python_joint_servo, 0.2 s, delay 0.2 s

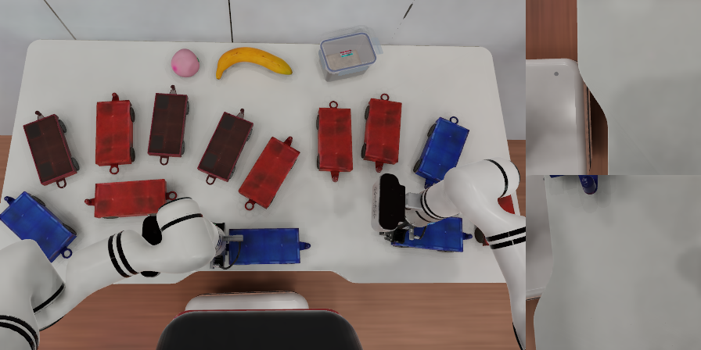R joints 16 94 -102 -83 -130 -91 113, 246 -304 36, -8 10 -99, 99 -14 -9, 21. L joints -36 -119 133 93 145 92 -338, 208 50 38, 0 -9 -100, 100 -2 0, 21. Camera 149 -8 858, 25 -3 -97, -2 -100 3
right.servo_j([0.284, 1.636, -1.787, -1.447, -2.268, -1.582, 1.969])
right.gripper.move(0.021)
left.servo_j([-0.630, -2.070, 2.321, 1.629, 2.536, 1.600, -5.907])
left.gripper.move(0.021)

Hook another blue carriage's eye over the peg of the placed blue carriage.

right.servo_j([0.296, 1.637, -1.791, -1.571, -2.263, -1.669, 2.058])
right.gripper.move(0.000)
left.gripper.move(0.000)
